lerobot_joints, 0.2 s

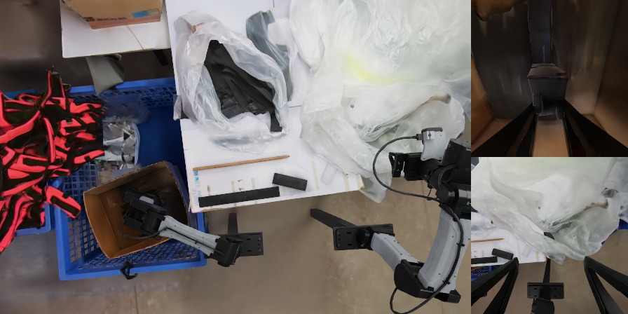R joints -12 78 98 -85 -7 -11, 274 -268 1062, 43 3 -90, 1 -100 -3, 98. L joints 66 189 105 -2 -4 -41, 145 586 365, -3 9 -100, 95 30 0, 36. Camera 258 215 2019, 4 -1 -100, -6 -100 1
{"right_j1.pos": -12.2, "right_j2.pos": 78.0, "right_j3.pos": 97.5, "right_j4.pos": -85.1, "right_j5.pos": -7.0, "right_j6.pos": -10.7, "right_grip.pos": 100, "left_j1.pos": 66.4, "left_j2.pos": 189.2, "left_j3.pos": 105.3, "left_j4.pos": -2.2, "left_j5.pos": -3.7, "left_j6.pos": -41.4, "left_grip.pos": 37}

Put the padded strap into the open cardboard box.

{"right_j1.pos": -12.2, "right_j2.pos": 78.0, "right_j3.pos": 97.5, "right_j4.pos": -85.1, "right_j5.pos": -7.0, "right_j6.pos": -10.7, "right_grip.pos": 100, "left_j1.pos": 65.5, "left_j2.pos": 193.6, "left_j3.pos": 107.5, "left_j4.pos": -3.9, "left_j5.pos": -0.7, "left_j6.pos": -41.9, "left_grip.pos": 26}
